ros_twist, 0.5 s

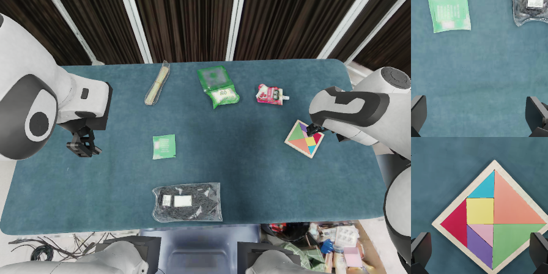R 469 -418 93, 1 2 -100, -24 97 1, 85. L 335 258 310, 1 -3 -100, -100 -4 0, 85. Camera 139 -11 833, 36 1 -93, 6 -100 1

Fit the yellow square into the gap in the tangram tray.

right_twist: {linear: {x: 0.000, y: 0.000, z: 0.000}, angular: {x: 0.00, y: 0.00, z: 0.00}}
right_gripper: {position: 0.085}
left_twist: {linear: {x: 0.000, y: 0.000, z: 0.000}, angular: {x: 0.00, y: 0.00, z: 0.00}}
left_gripper: {position: 0.085}
